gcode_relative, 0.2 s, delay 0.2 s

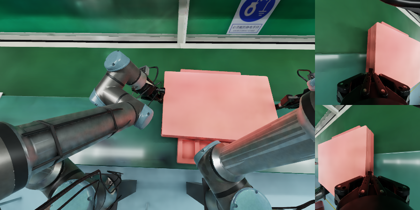R 391 -527 100, 3 49 -87, -3 -87 -49, 0. L 411 12 99, -2 -49 -87, -2 -87 49, 0. Camera 77 -3 754, 43 4 -90, 4 -100 -3

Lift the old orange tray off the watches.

T1 G91 G1 X-0.1 Y0.2 Z12.2 A0.0 B0.0 C0.0 S0.2
T2 G91 G1 X-0.4 Y0.4 Z11.4 A0.0 B0.0 C0.0 S0.4
